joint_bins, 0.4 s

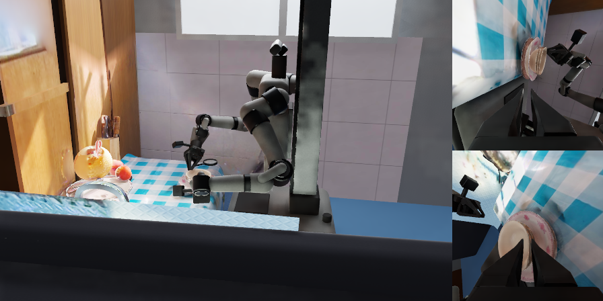R joints 0 34 -19 -124 43 73 -23, 416 -18 86, 6 74 -67, 58 -57 -58, 14. L joints 30 44 30 -117 93 89 -18, 321 206 87, 19 -89 -41, 9 -40 91, 13. Torso joints 154. Base. Camera -9 1772 842, 13 -93 -34, -99 -14 0

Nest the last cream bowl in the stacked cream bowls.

121 153 156 113 158 137 118 43 128 128 128 128 128 128 128 39 128 128 128 128
